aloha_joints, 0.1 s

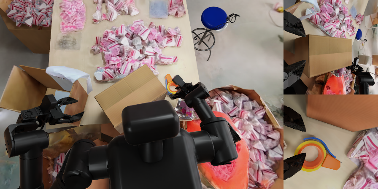R joints 1 -26 15 -94 10 48 39, 391 -258 77, 32 27 -91, 64 -76 0, 59. L joints 39 40 52 -147 16 46 -82, 270 292 450, 31 -64 -70, -90 -44 1, 64. Camera 3 27 1342, 30 -4 -95, -15 -99 0
[0.684, 0.700, 0.916, -2.572, 0.285, 0.799, -1.424, 0.68, 0.013, -0.449, 0.262, -1.634, 0.180, 0.843, 0.672, 0.63]

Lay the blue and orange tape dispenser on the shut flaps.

[0.684, 0.700, 0.916, -2.572, 0.285, 0.799, -1.424, 0.67, -0.015, -0.430, 0.278, -1.571, 0.183, 0.808, 0.660, 0.63]
